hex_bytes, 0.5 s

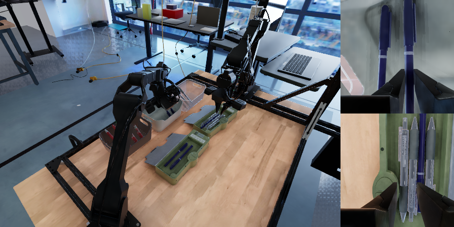R 229 539 663, -17 97 -16, -69 0 73, 18. L -32 570 745, 15 93 33, -82 31 -49, 8. Camera 629, 0 64 77, 100 0 0

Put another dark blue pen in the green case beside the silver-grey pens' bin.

57E92A51F7D479951ECA078F7434D180C826661FFF
